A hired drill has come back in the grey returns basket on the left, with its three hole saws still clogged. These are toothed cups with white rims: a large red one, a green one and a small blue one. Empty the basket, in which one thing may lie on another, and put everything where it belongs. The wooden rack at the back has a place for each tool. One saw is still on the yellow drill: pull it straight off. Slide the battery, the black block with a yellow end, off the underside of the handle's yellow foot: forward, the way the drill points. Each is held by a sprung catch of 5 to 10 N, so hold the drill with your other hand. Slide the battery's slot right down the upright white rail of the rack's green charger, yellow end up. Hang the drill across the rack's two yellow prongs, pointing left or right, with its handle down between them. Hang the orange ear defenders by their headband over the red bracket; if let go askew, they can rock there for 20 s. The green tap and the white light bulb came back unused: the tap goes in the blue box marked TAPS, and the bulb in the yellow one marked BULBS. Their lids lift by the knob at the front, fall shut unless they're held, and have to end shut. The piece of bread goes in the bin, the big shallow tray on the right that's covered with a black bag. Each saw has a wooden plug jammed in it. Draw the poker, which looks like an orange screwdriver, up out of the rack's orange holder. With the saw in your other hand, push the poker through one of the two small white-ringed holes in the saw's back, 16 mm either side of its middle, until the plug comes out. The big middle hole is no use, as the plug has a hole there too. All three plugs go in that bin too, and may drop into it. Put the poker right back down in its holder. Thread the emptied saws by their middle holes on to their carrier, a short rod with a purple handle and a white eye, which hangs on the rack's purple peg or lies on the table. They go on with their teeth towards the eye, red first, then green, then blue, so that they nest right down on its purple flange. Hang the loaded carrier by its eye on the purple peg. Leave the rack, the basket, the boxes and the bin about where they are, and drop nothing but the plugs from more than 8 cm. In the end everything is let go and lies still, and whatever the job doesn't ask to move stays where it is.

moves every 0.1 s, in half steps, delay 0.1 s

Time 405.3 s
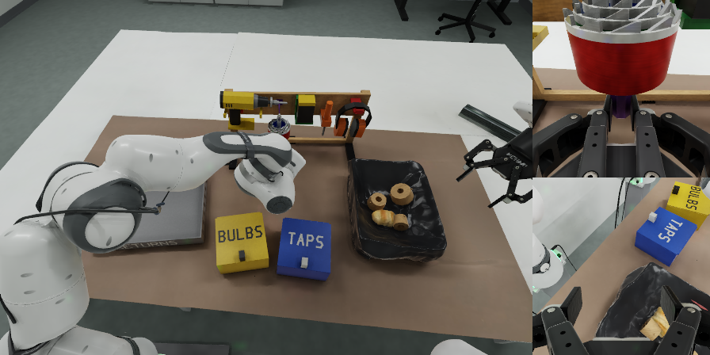C554 R614633333439571465450500587078e608577251 L508687423501534594600500498022e423602310

L499504517
L499504520
L499504523
L499504525
L500504527
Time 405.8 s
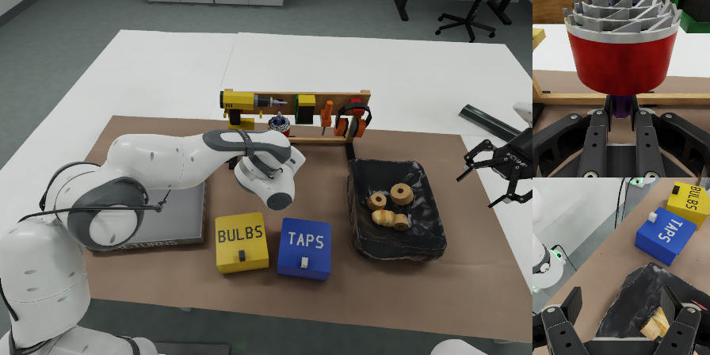C554 R614633333439571465450500587078e608577251 L508687426501534594600500498022e423603311

L500504530
L500506527
L502510523
L501516516
L501520510
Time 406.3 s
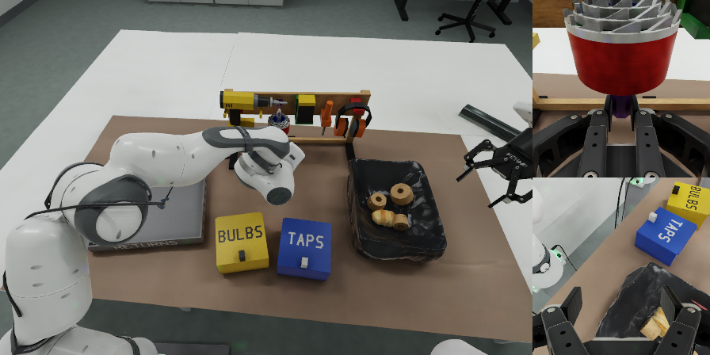C554 R614633333439571465450500587078e608577251 L508688430501534594600501498022e423606313

L501520507
L501516507
L500510506
L500510503
L500510503
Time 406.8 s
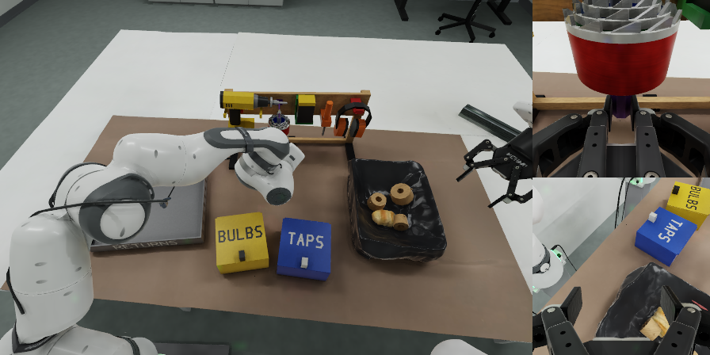C554 R614633333439571465450500587078e608577251 L508689431502534594600501498022e423607314

L500510503
L500508503
L500508503
L500508500
L500508500
L499508499
L499508499
L499508499
L500508497
L500508497
L500508497
L497508497
L497508497
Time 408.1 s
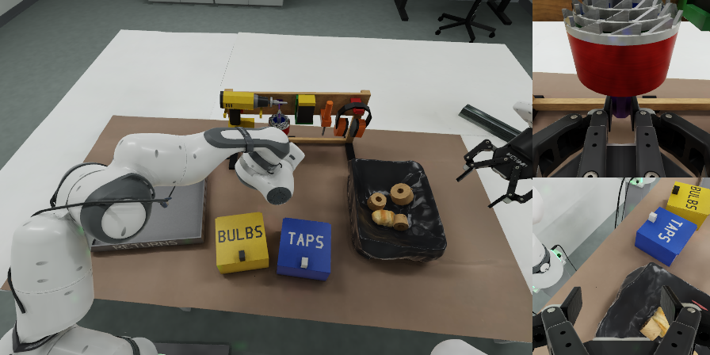C554 R614633333439571465450500587078e608577251 L509689431502534594600500498022e423608315

L497508497
L497508497
L497508497
L497508497497500500518
L497508497497500500518
L497508497497500500518
L497504497499500501510
L497490500
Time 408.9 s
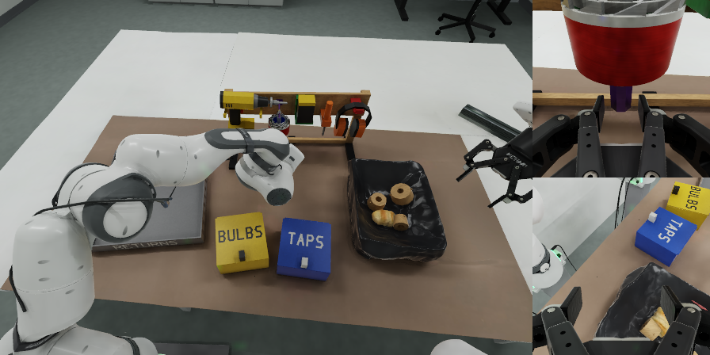C554 R614633333439571465450500587078e608577251 L508693431502536593600499498040e423608315

L499480501
L499478501
L500480500
L499482499
L499486496
